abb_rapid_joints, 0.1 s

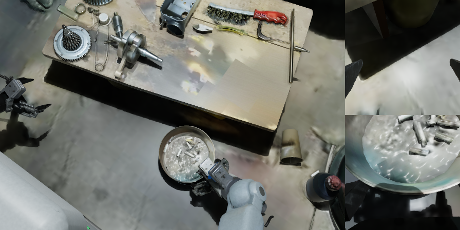R joints -41 45 -27 63 5 2 -45, 379 -240 44, 9 48 -87, 98 -18 1, 101. L joints 106 -19 -3 -110 -50 -15 -20, 274 306 196, 71 -22 -67, -29 -96 0, 101. Camera 155 -278 1476, 22 16 -96, 58 -82 0
T_ROB_R: MoveAbsJ [-41.5,45.0,-26.7,63.0,4.8,1.6,-44.6], vmax, fine, tool0;
T_ROB_R: g_MoveTo 101.4;
T_ROB_L: MoveAbsJ [106.2,-18.8,-2.8,-109.9,-50.0,-14.8,-20.2], vmax, fine, tool0;
T_ROB_L: g_MoveTo 101.4;

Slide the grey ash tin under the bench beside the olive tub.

T_ROB_R: MoveAbsJ [-42.9,46.2,-27.0,67.4,4.5,-2.4,-42.5], vmax, fine, tool0;
